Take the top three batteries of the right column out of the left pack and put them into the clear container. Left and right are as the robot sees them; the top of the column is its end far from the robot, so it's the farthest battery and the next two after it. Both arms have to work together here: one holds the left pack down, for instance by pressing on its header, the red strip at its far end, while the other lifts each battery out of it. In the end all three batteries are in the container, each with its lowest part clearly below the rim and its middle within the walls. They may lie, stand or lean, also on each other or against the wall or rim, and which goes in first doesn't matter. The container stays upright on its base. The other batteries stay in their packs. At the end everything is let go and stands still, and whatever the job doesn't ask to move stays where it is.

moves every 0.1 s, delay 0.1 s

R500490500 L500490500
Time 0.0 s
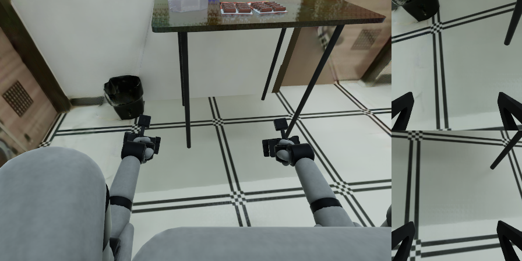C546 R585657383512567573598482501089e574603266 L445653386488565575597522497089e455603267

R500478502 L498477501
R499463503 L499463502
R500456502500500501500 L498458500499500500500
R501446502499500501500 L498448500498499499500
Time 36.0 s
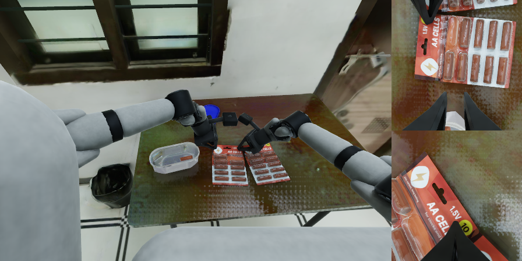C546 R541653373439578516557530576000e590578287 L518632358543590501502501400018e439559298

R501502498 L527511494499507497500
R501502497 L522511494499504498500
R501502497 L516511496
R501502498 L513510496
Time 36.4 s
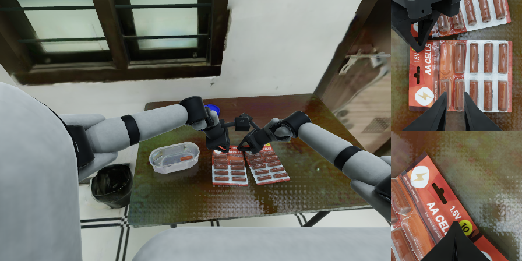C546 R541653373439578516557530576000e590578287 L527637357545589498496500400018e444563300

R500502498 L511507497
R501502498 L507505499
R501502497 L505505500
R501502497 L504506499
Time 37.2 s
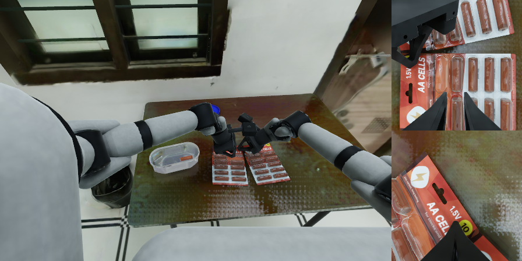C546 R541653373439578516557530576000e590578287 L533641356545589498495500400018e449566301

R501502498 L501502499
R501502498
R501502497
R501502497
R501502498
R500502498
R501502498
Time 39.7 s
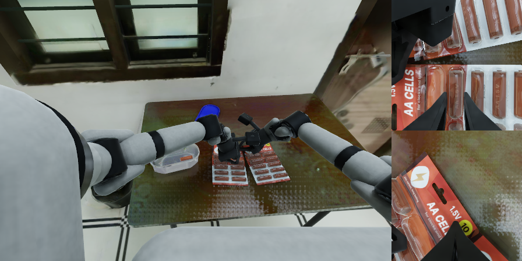C546 R541653373439578516557530577000e590578287 L537651355545589498496500400018e455571301

R501502498 L505502500
R501502498 L504501500500501500482
R501502498 L503499500500501500482
R501502498 L502499500499500500488
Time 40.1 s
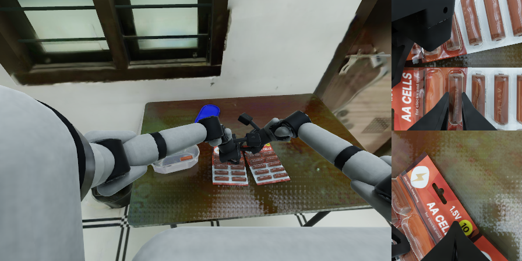C546 R541653373439578516557530577000e590578287 L537652356545589498495500400013e456572301

R501502498 L502499500499500500488
R501502498 L502499500500500500488
R501502498 L502499500
R501502498 L502499500
R500501498 L502499500
R500501498
R500501498 L502499500
R500501498 L502499500
R499501498 L502499500
R499501498 L502499500
R500501498 L502499500
R500501498
R500501498 L502499500
R500501498
R499501498 L502499500
R500501498 L502495500
R500501498 L502490500
R500501498 L499483500
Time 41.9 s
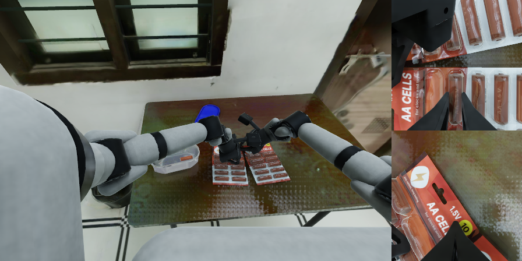C546 R541653373439578516557530577000e590578287 L537651356544590498496500400013e456571301

R500501498 L498476499
R500502498 L488473500
R500502498 L477476501
R500501498 L464477501
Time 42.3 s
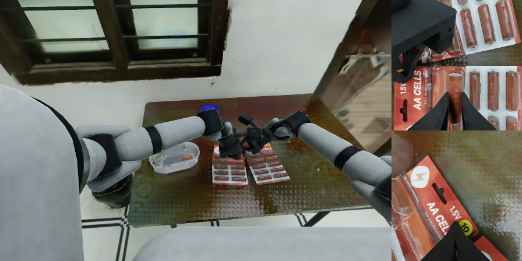C546 R541653373439578516557530577000e590578287 L534643356545589499495501400013e450567301

R500501498 L459475502
R500501498 L460477503499496500490
R500501498 L463479504499494500490
R500501498 L467483502499494500490
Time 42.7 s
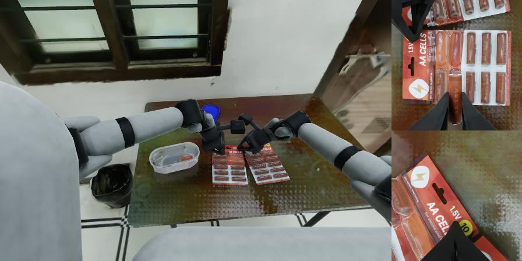C546 R541653373439578516557530577000e590578287 L519636356544590499498499400013e439561298

R500501498 L465487504500493501490
R500501498 L462490506500492501490
R500501498 L462492505500492501490
R500501498 L462493505500491501490
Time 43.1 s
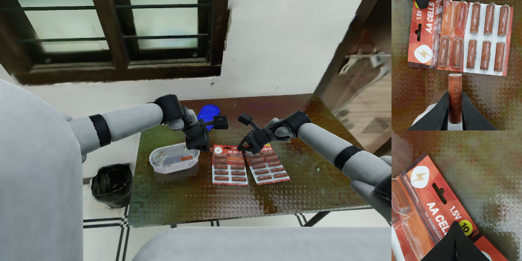C546 R541653373439578516557530577000e590578287 L505633357543590503508499400013e431557294

R500501498 L463493504500492500490
R500502498 L467495503500493500490
R500501498 L468497502500493500490
R500502498 L473496501500494500490
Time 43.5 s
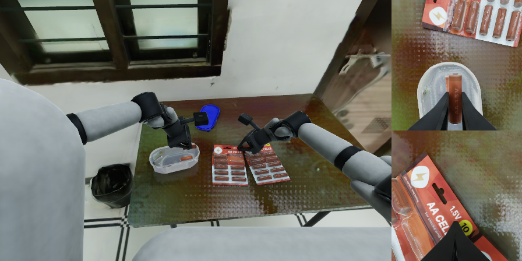C546 R541653373439578516557530577000e590578287 L491633359541591507518500402013e425553289

R500501498 L477495502500495500490
R500501498 L482495503500497499490
R500502498 L487495502500498499490
R500501498 L488497501
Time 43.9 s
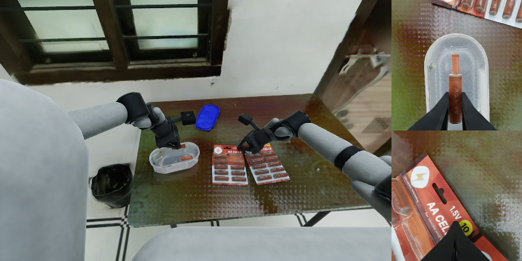C546 R541653373439578516557530577000e590578287 L482632360539591509523500403013e422552286

R500501498 L490497501500498499490
R500502498 L494496501
R500501498 L495496501
R500501498 L495496502
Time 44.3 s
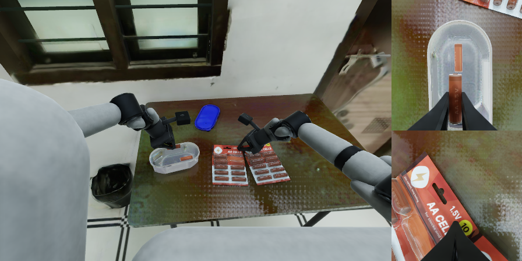C546 R541653373439578516557530577000e590578287 L479633360539591510524500403013e420551285

R500502498 L494496502
R500501498 L493497501
R500501498 L493497501
R500501498 L497497500
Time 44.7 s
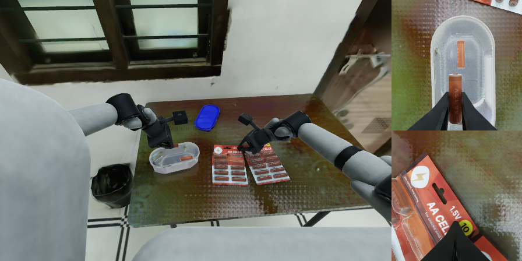C546 R541653373439578516557530577000e590578287 L477633360540591511524501403013e420550284

R500501498 L500496501
R500501498 L501496500
R500501498 L501496500
R500501498 L501496501
R500501498 L501496501
R500501498 L501496501
R500502498 L501496500
R500501498 L501496500
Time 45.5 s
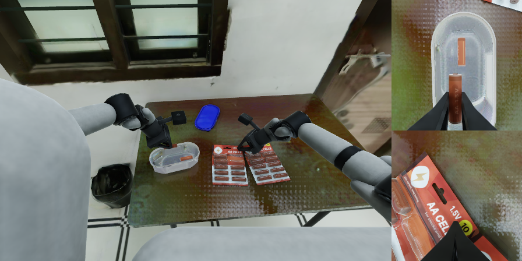C546 R541653373439578516557530577000e590578287 L477632360540591510524501403013e420550284

R500501498 L501497500
R500502498 L501497500
R500501498 L501497500
R500501498 L501497500
R500501498 L500507500499500501490
R500501498 L498518500498500503490
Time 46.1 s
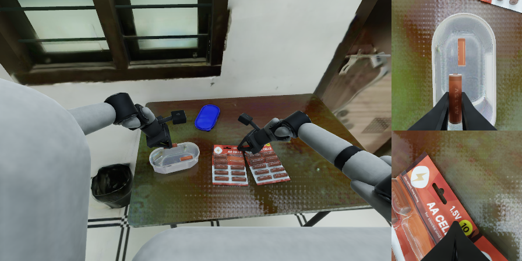C546 R541653373439578516557530577000e590578287 L476633360540591510524500403013e420551285

R500501498 L498528499497500505490
R500501498 L503531497497500506490
R500501498 L504529496498500504490
R500501498 L503525497
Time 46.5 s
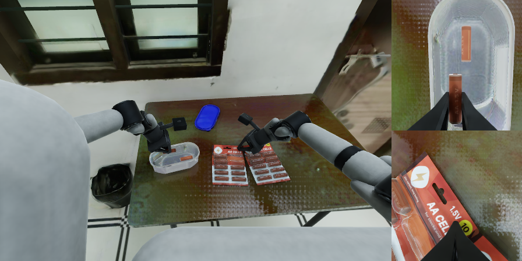C546 R541653373439578516557530577000e590578287 L476643360534594508525499403013e423555287

R500502498 L500519499
R500501498 L501515501
R500501498 L503507502501501500514
R500501498 L503503501501501500505
